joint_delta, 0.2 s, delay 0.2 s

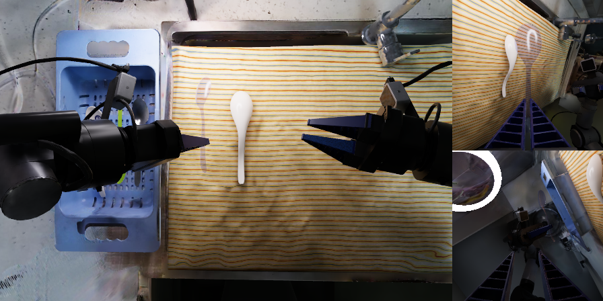R joints -12 -32 2 -88 -124 75 -63, 350 -85 191, 25 97 0, -48 13 -87, 36. L joints -30 66 -31 -118 93 53 36, 336 78 143, 17 -70 -69, 20 -66 72, 8. Camera 296 2 870, 4 5 -100, 0 -100 -5

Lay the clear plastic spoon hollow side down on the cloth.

R504494493506494510496501 L422490408422273577337492
